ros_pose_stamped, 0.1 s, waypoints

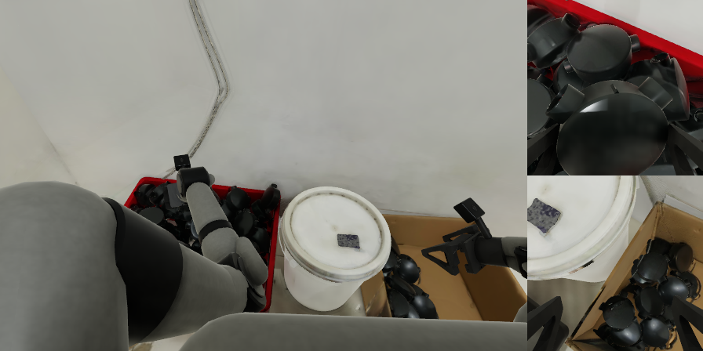R 403 -354 393, 51 44 -74, 52 -84 -13, 89. L 589 306 330, 53 26 -81, 36 -93 -7, 84. Base. Camera 66 62 951, 71 1 -70, 3 -100 1
right_pose: {position: {x: 0.4033, y: -0.3539, z: 0.3930}, orientation: {x: -0.903, y: -0.232, z: -0.325, w: 0.157}}
right_gripper: {position: 0.0892}
left_pose: {position: {x: 0.5892, y: 0.3058, z: 0.3295}, orientation: {x: -0.937, y: -0.163, z: -0.297, w: 0.089}}
left_gripper: {position: 0.0845}
base: {forward: 0.0000, left: 0.0000, turn_left: 0.000}

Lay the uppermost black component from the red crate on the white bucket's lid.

right_pose: {position: {x: 0.4029, y: -0.3541, z: 0.3928}, orientation: {x: -0.902, y: -0.232, z: -0.327, w: 0.157}}
left_pose: {position: {x: 0.5866, y: 0.2883, z: 0.3623}, orientation: {x: -0.957, y: -0.091, z: -0.266, w: 0.066}}
left_gripper: {position: 0.0600}
